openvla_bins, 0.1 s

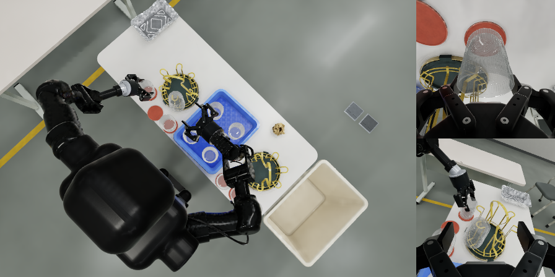R -74 -104 1071, -65 -61 45, 60 -78 -19, 86. L -301 -256 1351, 43 -19 88, -57 -82 10, 80. Camera 1388, 0 -13 -99

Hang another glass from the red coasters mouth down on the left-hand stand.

128 128 128 128 128 128 255 129 128 120 128 128 128 174
